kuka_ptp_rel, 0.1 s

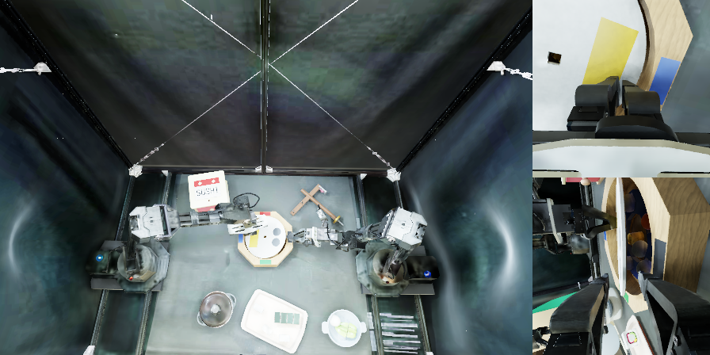R joints -29 9 67 -23 -59 93, 105 -108 84, 12 93 -34, 0 -34 -94, 29. L joints 19 24 7 0 57 -88, 134 54 45, 1 -2 -100, -26 96 -2, 0. Camera -206 -10 1247, 44 0 -90, 2 -100 1

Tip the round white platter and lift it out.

R: PTP_REL {A1 0.11, A2 0.69, A3 -0.76, A4 -0.01, A5 0.02, A6 0.05}
R: GRIP(28.3)
L: PTP_REL {A1 0.03, A2 0.06, A3 0.02, A4 0.00, A5 -0.08, A6 0.02}
